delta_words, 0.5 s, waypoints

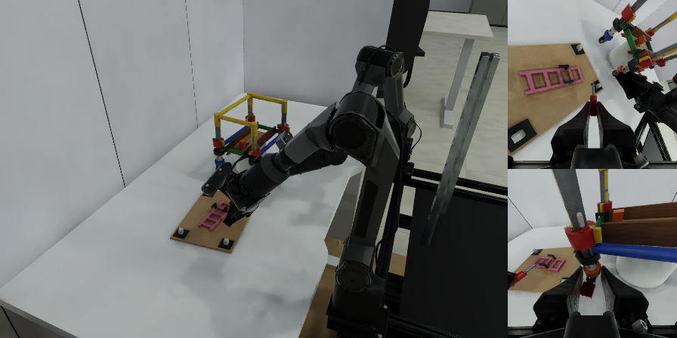R 14 587 882, -92 37 13, 20 17 97, 30. L -15 576 737, 1 68 73, 63 -57 52, 11. Camera 643, 0 55 84, 100 0 0

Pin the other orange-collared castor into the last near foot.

R right 0 tipaway 0 close 10 L left 7 up 25 away 13 tipnear 1 cw 21 tipleft 11 close 11
